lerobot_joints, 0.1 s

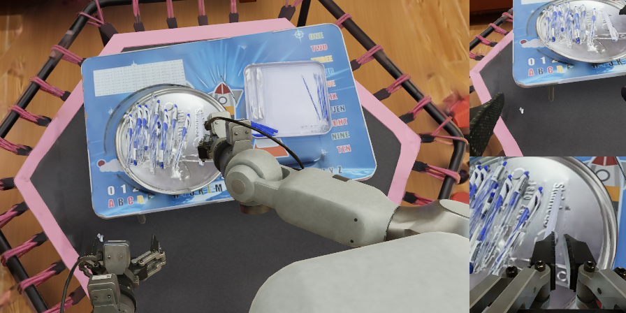R joints -25 77 -38 65 78 -14 41, 619 23 49, 64 14 -76, 6 -99 -13, 12. L joints 92 -69 -24 -114 -18 25 -5, 410 217 128, 78 -10 -61, -13 -99 0, 100. Camera 22 93 1262, 41 -9 -91, -21 -98 0
{"right_j1.pos": -25.3, "right_j2.pos": 76.6, "right_j3.pos": -38.1, "right_j4.pos": 65.4, "right_j5.pos": 78.0, "right_j6.pos": -13.7, "right_j7.pos": 41.3, "right_grip.pos": 11, "left_j1.pos": 91.9, "left_j2.pos": -69.5, "left_j3.pos": -24.0, "left_j4.pos": -113.6, "left_j5.pos": -17.5, "left_j6.pos": 25.2, "left_j7.pos": -5.1, "left_grip.pos": 100}

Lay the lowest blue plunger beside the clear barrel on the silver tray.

{"right_j1.pos": -21.3, "right_j2.pos": 71.6, "right_j3.pos": -41.1, "right_j4.pos": 66.5, "right_j5.pos": 79.6, "right_j6.pos": -20.9, "right_j7.pos": 33.4, "right_grip.pos": 10, "left_j1.pos": 91.9, "left_j2.pos": -69.5, "left_j3.pos": -24.0, "left_j4.pos": -113.6, "left_j5.pos": -17.5, "left_j6.pos": 25.2, "left_j7.pos": -5.1, "left_grip.pos": 100}
